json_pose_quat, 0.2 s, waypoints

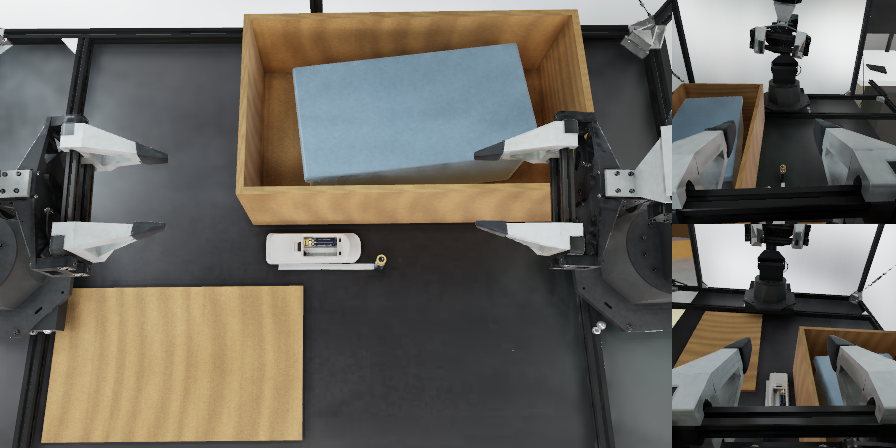R 18 -170 306, 5 100 -6, 99 -5 11, 63. L 14 154 323, 4 -100 -3, -100 -4 0, 63. Camera -159 -23 805, 28 1 -96, -1 -100 -1
{"right": {"position": [0.018, -0.170, 0.306], "rotation": [0.442, -0.498, -0.529, -0.525], "gripper": 0.063}, "left": {"position": [0.014, 0.154, 0.323], "rotation": [0.482, 0.517, -0.496, 0.504], "gripper": 0.063}}

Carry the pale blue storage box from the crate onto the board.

{"right": {"position": [0.048, -0.161, 0.296], "rotation": [0.358, -0.524, -0.559, -0.533]}, "left": {"position": [0.034, 0.134, 0.323], "rotation": [0.436, 0.543, -0.517, 0.498]}}
